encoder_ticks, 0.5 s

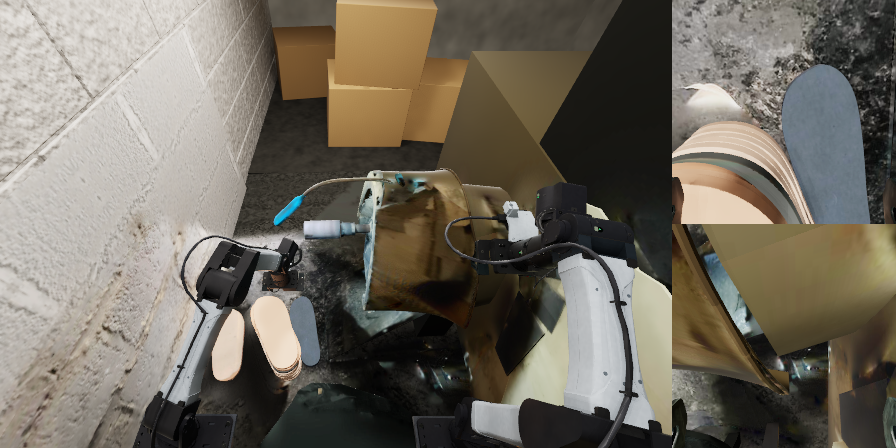R joints -13 78 97 -83 -5 -10, 276 -361 648, 44 -1 -90, -3 -100 0, 98. L joints -19 153 99 -26 -2 -19, 464 157 188, 17 -2 -98, 1 -100 2, 98. Camera -81 0 1170, 66 -2 -75, 0 -100 3
1897,2932,3149,1099,1991,1929,98,1831,3793,3172,1755,2024,1830,98

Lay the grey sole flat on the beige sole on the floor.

1897,2932,3149,1099,1991,1929,98,1789,3957,3450,1656,1995,1799,98
